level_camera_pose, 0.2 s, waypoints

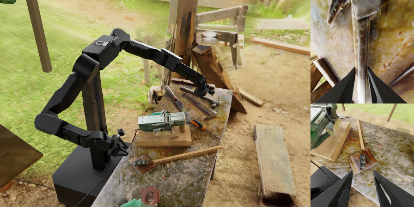R -155 1103 1174, 79 60 13, 17 -1 -99, 49. L 347 1201 1846, 23 94 26, -62 35 -71, 29. Camera 1219, 0 56 83, 100 0 0
R461776544579560513517499401049 L587800711523594526438535429029

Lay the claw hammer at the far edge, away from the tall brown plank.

R461776543579560513517499401050 L588793711523594526439535429000
